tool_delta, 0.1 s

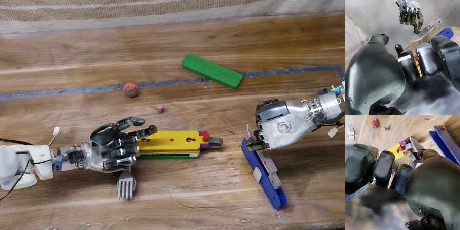R 196 746 458, -26 87 43, 94 12 31, 9, tips -5 -150 240, -7 -166 240, 5 -144 145, 30 -140 147, 46 -147 132. L -57 705 466, 81 -58 6, 58 82 5, 22, tips -45 148 232, -43 180 230, -22 150 141, 1 149 140, 15 160 128. Camera 881, 0 82 57, 100 0 0

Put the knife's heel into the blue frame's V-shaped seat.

R488511499495501496491t500500500l500500500 L500500500500500500502t500501500i500499500
